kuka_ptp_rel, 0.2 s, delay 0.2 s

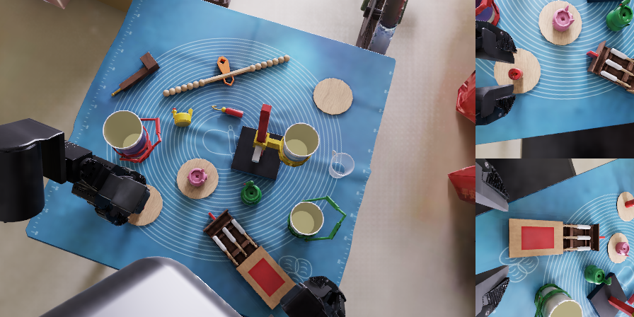R joints -2 -56 60 -130 -21 47 0, 179 -89 44, 19 46 -86, 93 -38 0, 82. L joints 12 69 -34 -123 -9 34 -45, 215 277 52, 1 -25 -97, -100 0 0, 35. Camera 165 10 941, 25 12 -96, 43 -90 0

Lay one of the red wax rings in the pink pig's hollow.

L: PTP_REL {A1 0.30, A2 0.28, A3 0.36, A4 0.16, A5 0.75, A6 -0.75, A7 0.44}
L: GRIP(8.8)
